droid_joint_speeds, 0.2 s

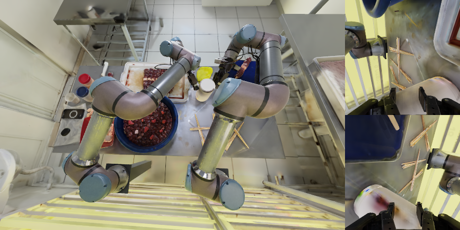R joints 74 -35 44 -40 -82 -107, 586 -297 125, -77 38 -50, -59 -14 80, 44. L joints 56 -29 39 -62 -145 60, 569 -178 121, -75 -49 -45, 50 2 -86, 44. Camera 166 -49 812, 30 3 -95, 4 -100 -2

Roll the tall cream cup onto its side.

[-0.08, -0.51, 0.64, -0.57, 0.11, -0.18, 0.50, -0.09, -0.38, 0.47, -0.72, 0.29, -0.32, 0.50]
